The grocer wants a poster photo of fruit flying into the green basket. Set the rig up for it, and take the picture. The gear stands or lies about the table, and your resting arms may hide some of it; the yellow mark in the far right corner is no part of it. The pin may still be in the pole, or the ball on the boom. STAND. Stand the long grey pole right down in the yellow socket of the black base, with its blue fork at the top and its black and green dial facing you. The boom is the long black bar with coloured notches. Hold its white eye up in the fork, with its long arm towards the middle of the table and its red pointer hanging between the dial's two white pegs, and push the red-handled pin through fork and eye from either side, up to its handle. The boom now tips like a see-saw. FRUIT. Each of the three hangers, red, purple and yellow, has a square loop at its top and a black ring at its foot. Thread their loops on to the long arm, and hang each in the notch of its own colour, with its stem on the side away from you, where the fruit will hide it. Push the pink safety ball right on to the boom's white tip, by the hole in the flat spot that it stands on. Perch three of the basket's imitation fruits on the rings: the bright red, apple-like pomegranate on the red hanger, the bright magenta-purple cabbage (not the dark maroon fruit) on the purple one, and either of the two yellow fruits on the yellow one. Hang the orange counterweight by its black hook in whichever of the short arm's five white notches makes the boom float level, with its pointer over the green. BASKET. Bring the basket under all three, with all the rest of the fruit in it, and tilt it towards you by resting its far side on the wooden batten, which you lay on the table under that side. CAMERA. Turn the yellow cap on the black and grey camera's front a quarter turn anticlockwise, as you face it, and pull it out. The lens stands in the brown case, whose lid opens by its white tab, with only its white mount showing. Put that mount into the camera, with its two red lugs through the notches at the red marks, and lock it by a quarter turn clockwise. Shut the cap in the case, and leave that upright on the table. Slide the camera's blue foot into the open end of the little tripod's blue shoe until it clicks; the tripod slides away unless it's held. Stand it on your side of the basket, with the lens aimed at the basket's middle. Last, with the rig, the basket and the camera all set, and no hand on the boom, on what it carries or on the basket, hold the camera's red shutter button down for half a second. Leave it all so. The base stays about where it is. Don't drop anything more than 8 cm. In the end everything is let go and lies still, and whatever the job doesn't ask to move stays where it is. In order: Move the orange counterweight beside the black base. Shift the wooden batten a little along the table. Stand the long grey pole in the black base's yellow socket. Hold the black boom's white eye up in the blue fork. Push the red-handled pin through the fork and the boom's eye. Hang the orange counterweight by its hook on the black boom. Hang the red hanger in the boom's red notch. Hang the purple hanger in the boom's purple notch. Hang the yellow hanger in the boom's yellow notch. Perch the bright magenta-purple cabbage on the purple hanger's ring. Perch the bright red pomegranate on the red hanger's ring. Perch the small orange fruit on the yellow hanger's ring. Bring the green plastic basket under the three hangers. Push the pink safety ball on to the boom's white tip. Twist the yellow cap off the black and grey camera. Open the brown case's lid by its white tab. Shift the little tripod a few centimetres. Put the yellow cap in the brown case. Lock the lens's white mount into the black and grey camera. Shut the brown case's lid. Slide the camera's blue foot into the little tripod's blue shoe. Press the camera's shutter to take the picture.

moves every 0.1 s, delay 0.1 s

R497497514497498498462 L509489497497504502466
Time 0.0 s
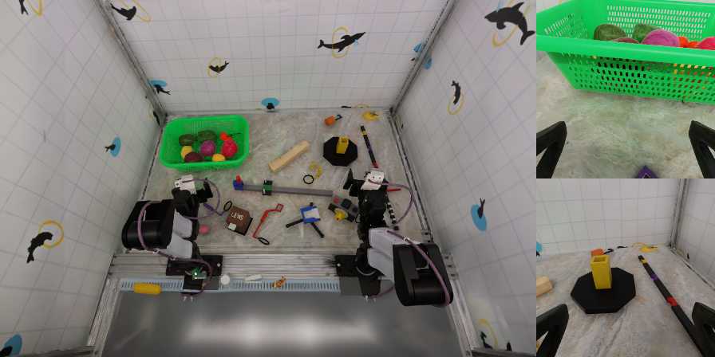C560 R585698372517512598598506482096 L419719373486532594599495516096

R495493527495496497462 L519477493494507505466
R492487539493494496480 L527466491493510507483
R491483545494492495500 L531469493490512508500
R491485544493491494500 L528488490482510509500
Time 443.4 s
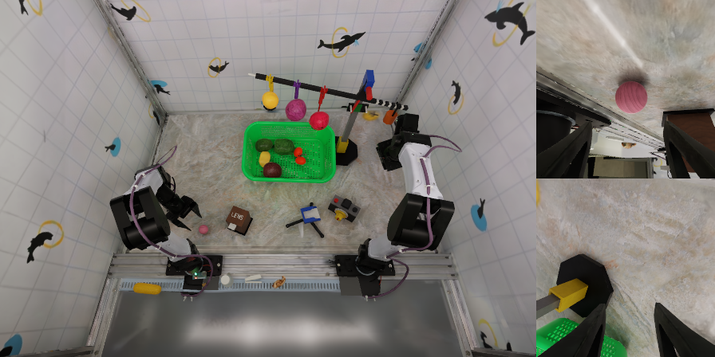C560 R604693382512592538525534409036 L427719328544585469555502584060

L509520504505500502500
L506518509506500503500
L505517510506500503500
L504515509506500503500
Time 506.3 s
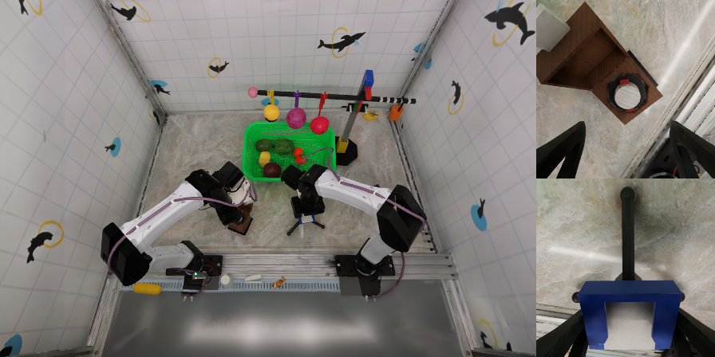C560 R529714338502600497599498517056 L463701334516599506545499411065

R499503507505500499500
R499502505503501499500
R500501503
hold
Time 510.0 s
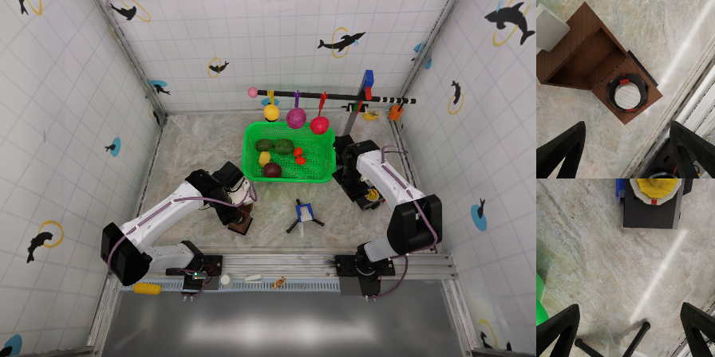C560 R570704355515599499538494408078 L463701334516599506545499411065

R532496503500528496500
R532496504500528496500
R531495506501528497500
R531493506502528497500
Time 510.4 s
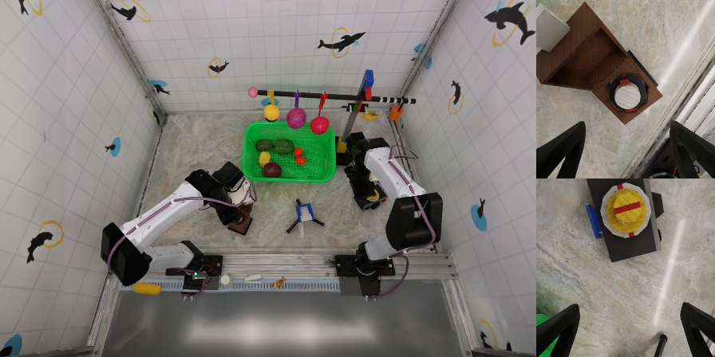C560 R579705356517598496510494401078 L463701334516599506545499411065

R522493503501520497500
R520493503501518497500
R518494502501517497500
R520494503501518498500
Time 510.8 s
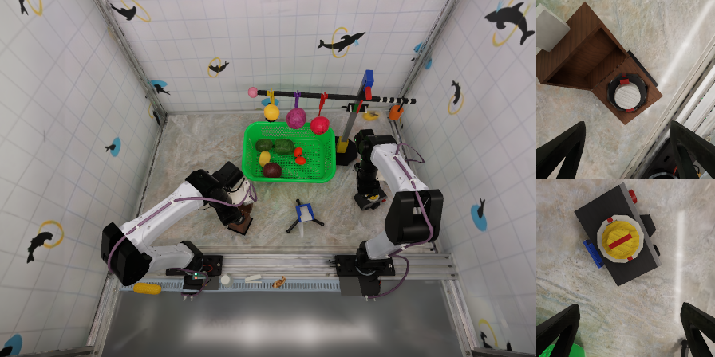C560 R586705358518598493487496401078 L463701334516599506545499411065

R516494501500513498500
R514493501500511498500
R512493501500510498500
R513493501500511498500
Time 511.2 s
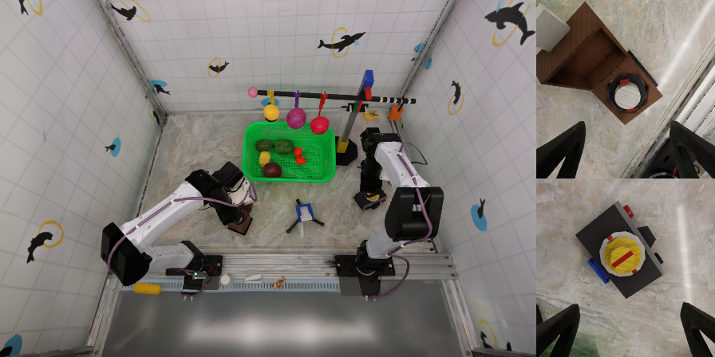C560 R590705359518598492475497403078 L463701334516599506545499411065

R514494500499511498500
R511494498499508499500
R511494498499508499500
R511493498499508499500
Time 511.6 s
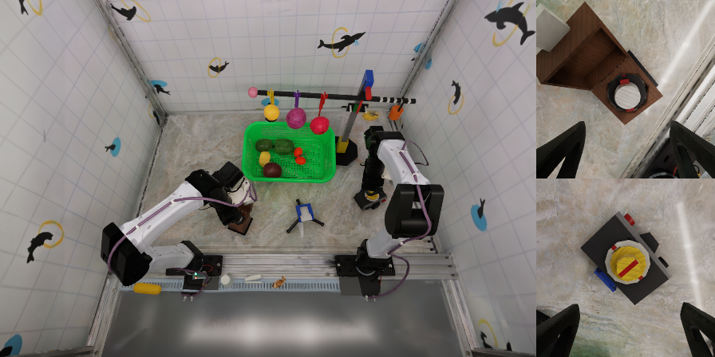C560 R592705360518598492467498406078 L463701334516599506545499411065

R509493498499506499500
R507494497498504499500
R505494495498502499500
R505494495498502499500
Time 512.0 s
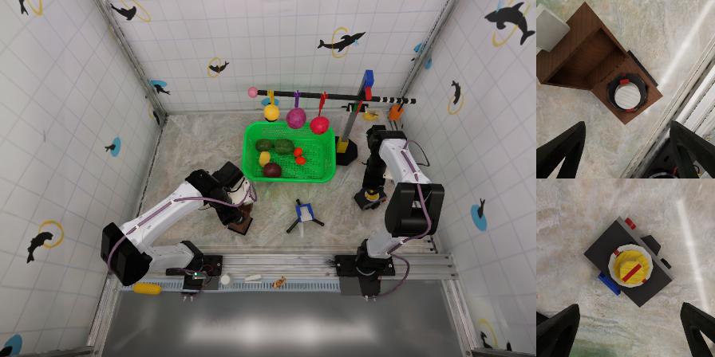C560 R593705361518598491463499407078 L463701334516599506545499411065

R505494495
R505494495
R504495495
R502496496
R501498496
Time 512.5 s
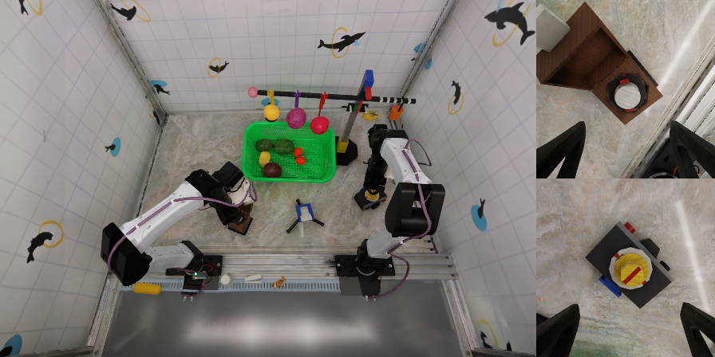C560 R594704360518598491462498408078 L463701334516599506545499411065

R500499498
hold
hold
hold
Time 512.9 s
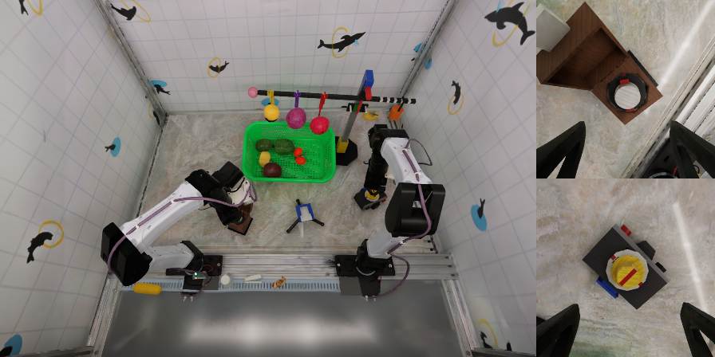C560 R594703360519598489462497408078 L463701334516599506545499411065

hold
R503512499500500500492
R506521497500501500492
R507526497500501500484
R506527500502500500484
R504524505503498499484
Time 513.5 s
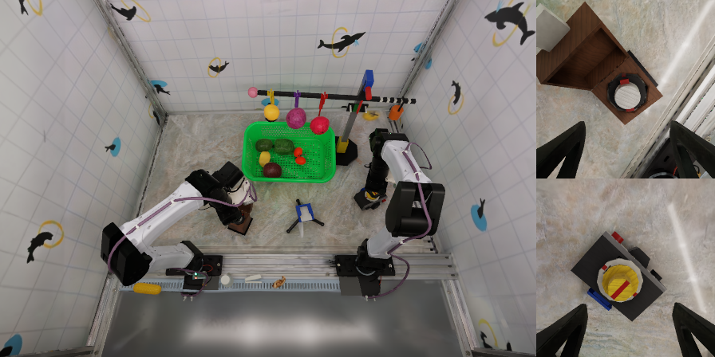C560 R596708357518597486459495409057 L463701334516599506545499411065

R504522505504498499489
R504519506503498499494
R504517505503498500500
R503516505503497500500
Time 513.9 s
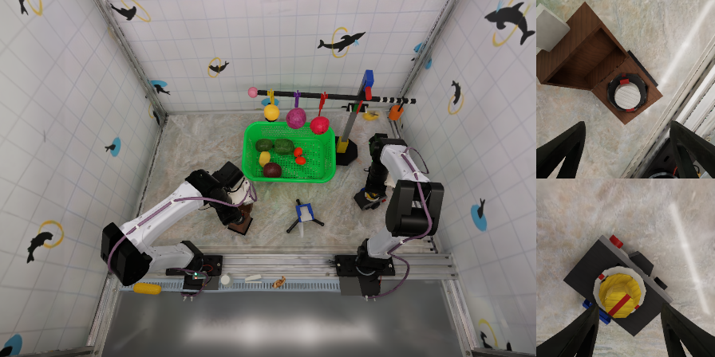C560 R597712357519597487458496409047 L463701334516599506545499411065

R502516504502497500500
R502515504502497500500
R502514504502497500500
R502513503501497500500
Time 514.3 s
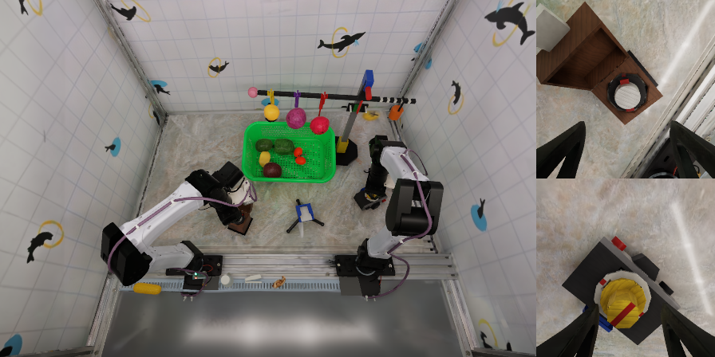C560 R598715357519597488458497409047 L463701334516599506545499411065

R501511503501497500500
R501509503501497500500
R500508502501497500500
R500508501501497500500
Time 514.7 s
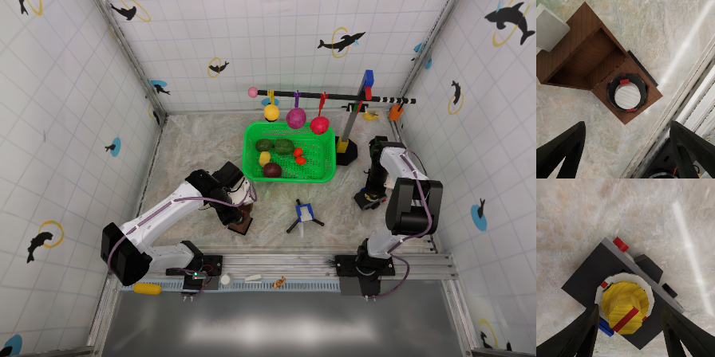C560 R598716358519598488458497409047 L463701334516599506545499411065

R500508501
R500506502
R500503503
R500501502
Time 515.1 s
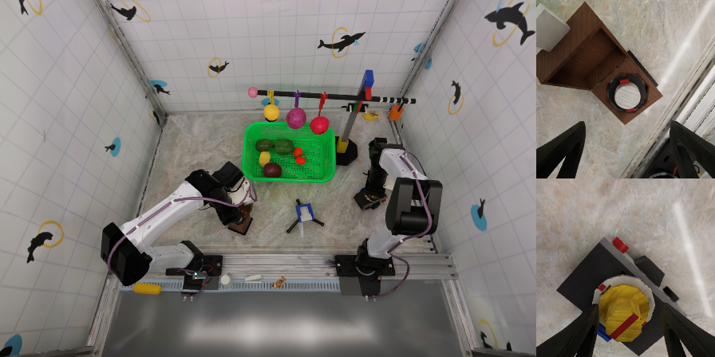C560 R598718358519598489460498408047 L463701334516599506545499411065

hold
hold
hold
R500500499500500500492
R500500499500500500492
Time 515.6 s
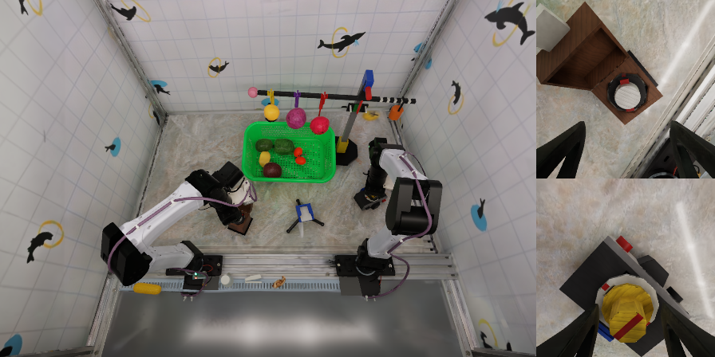C560 R598718358519598490461498408044 L463701334516599506545499411065

R500500499500500500484
R500499500500500500484
R500499500500500500484
R500499500500500500484
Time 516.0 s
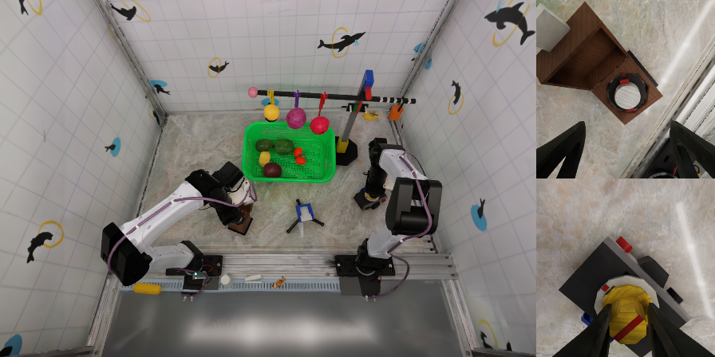C560 R598718358519598490461498408024 L463701334516599506545499411065

R499499499499500500486
R499499499499500500486
R499499499499500500492
R499499499499500500492
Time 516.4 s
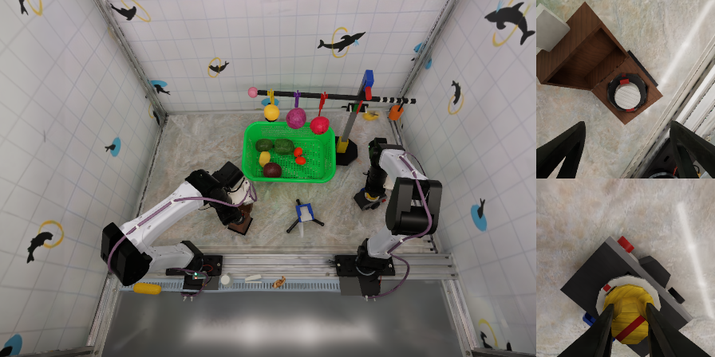C560 R598718358519598490461498408023 L463701334516599506545499411065

R499499499499500500492
hold
hold
hold
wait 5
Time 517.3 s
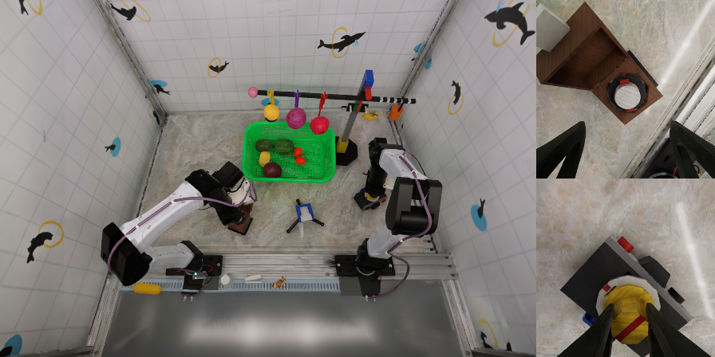C560 R598718358519598489461498408023 L463701334516599506545499411065

hold
R500500500500492500490
R499500501501484500490
R499501502501477500490
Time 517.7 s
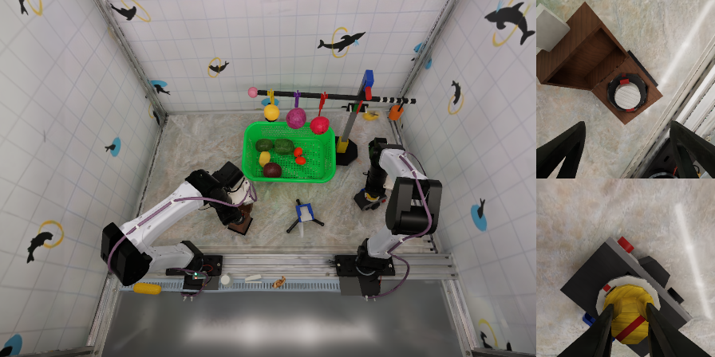C560 R598718358519597489463497407023 L463701334516599506545499411065

R499501502501473500490
R499501502502471500490
R498502502503470500490
R498502502503469500490
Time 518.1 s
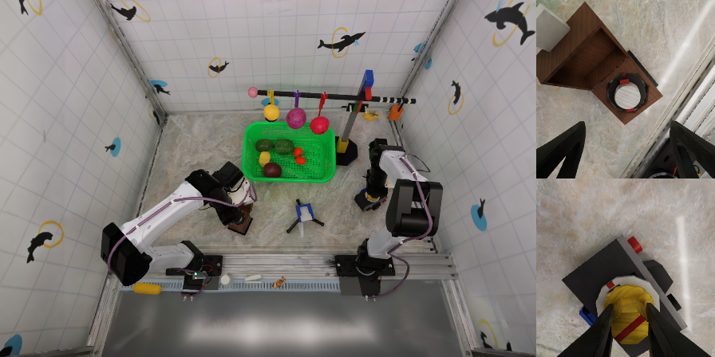C560 R599718358521597492484495401023 L463701334516599506545499411065

R498502503503469501490
R498501504503468501490
R497502504503468501490
R496502504503468502490
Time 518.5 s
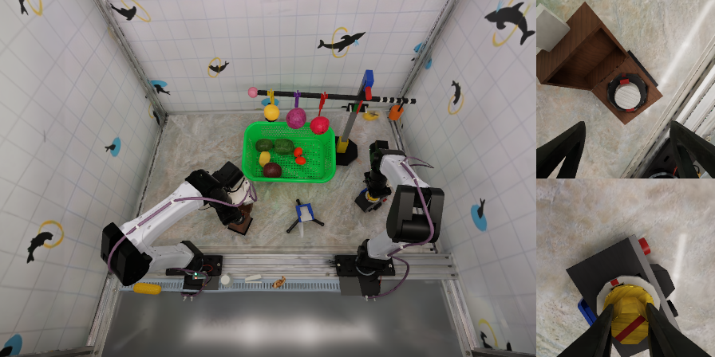C560 R599718358523597497511495401023 L463701334516599506545499411065

R496502504503468502490
R496502504503468502490
R496502504504468502490
R496502504504468503490
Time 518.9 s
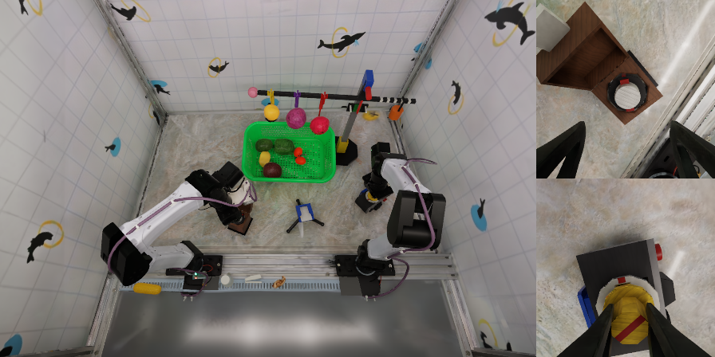C560 R599718359523597504541494409023 L463701334516599506545499411065

R496502504504469503490
R495502505504468503490
R495501505504468502490
R495501506504468502490
